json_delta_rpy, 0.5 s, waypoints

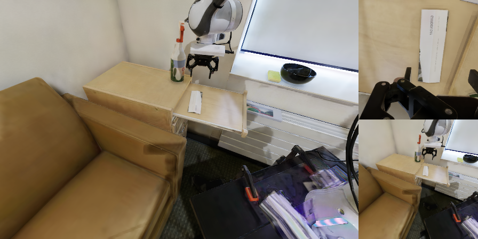R 656 62 129, 0 0 -100, 48 88 0, 88. Camera 64 412 486, 66 -28 -70, -35 -94 4

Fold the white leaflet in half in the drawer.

{"arm": {"position": {"x": 0.0, "y": 0.0, "z": 2.0}, "rotation": {"roll": -0.2, "pitch": -0.1, "yaw": -0.1}}}
